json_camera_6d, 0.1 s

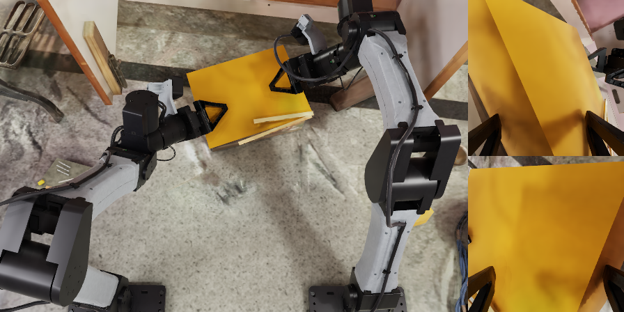R 118 -161 822, -66 18 73, 66 -31 68, 98. L -51 -95 833, 72 -39 56, 58 -10 -81, 83. Camera 872, -1 -36 -93
{"right": {"position": [0.118, -0.161, 0.822], "rotation": [-0.353, -0.932, -0.085, 0.665, -0.314, 0.678], "gripper": 0.098}, "left": {"position": [-0.051, -0.095, 0.833], "rotation": [-0.378, -0.913, -0.154, 0.576, -0.102, -0.811], "gripper": 0.083}}

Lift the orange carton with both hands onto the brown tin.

{"right": {"position": [0.093, -0.154, 0.801], "rotation": [-0.350, -0.933, -0.088, 0.610, -0.298, 0.734], "gripper": 0.098}, "left": {"position": [-0.036, -0.104, 0.803], "rotation": [-0.353, -0.917, -0.186, 0.543, -0.039, -0.839], "gripper": 0.080}}
